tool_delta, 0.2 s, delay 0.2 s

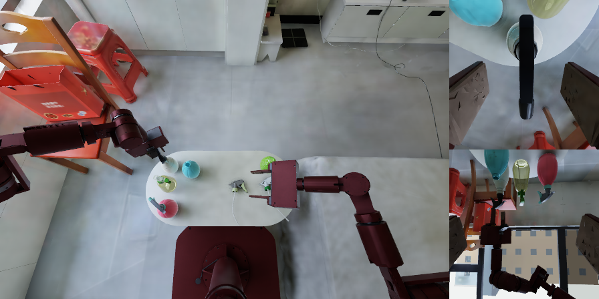R 99 626 103, -84 53 9, -10 1 -99, 74. L -296 739 261, -1 100 -1, -89 -1 -45, 50. Base. Head 0 70. Camera 977, 0 94 34, 100 0 0

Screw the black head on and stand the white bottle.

R500500500500500500500 L485556440500500500501 B500500499
